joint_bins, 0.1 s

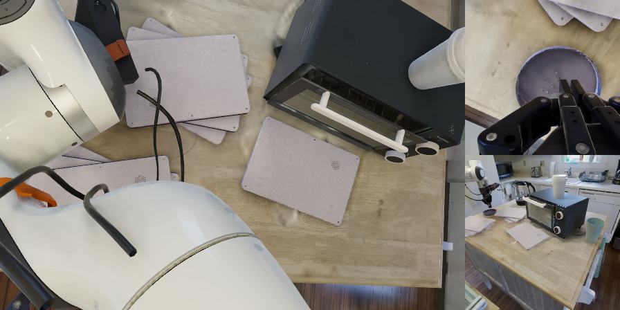R joints 19 41 10 -91 -10 130 -78, 624 315 68, 1 -2 -100, -93 -37 -1, 7. Camera 454 202 735, 7 -26 -96, -3 -97 26

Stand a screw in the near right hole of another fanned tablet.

128 128 128 128 128 128 128 24
